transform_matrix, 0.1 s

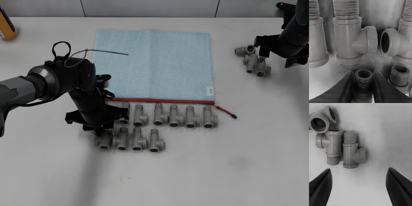R 493 -304 76, 17 0 -99, -21 -98 -3, 61. L 312 120 18, -15 -15 -98, 2 -99 15, 22. Camera 38 -5 703, 46 1 -89, 2 -100 0
right matrix: 0.963 -0.211 0.166 0.493 -0.214 -0.977 -0.001 -0.304 0.163 -0.034 -0.986 0.076; gripper: 0.061
left matrix: 0.988 0.024 -0.150 0.312 0.001 -0.988 -0.153 0.120 -0.152 0.151 -0.977 0.018; gripper: 0.022

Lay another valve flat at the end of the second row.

right matrix: 0.964 -0.199 0.177 0.498 -0.203 -0.979 0.005 -0.301 0.172 -0.040 -0.984 0.071; gripper: 0.060
left matrix: 0.986 0.019 -0.167 0.309 -0.007 -0.989 -0.150 0.124 -0.168 0.149 -0.974 0.011; gripper: 0.037
